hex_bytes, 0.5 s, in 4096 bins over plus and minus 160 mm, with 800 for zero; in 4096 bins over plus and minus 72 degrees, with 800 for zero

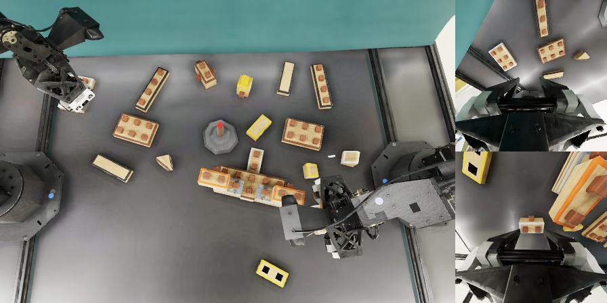R 221 655 52, 2 100 1, -15 0 99, 60. L -314 558 292, 0 100 2, 78 1 -63, 50. Camera 704, 1 96 29, 100 -1 0

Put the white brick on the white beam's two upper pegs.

8187F48148008008000008008008008008008002D0
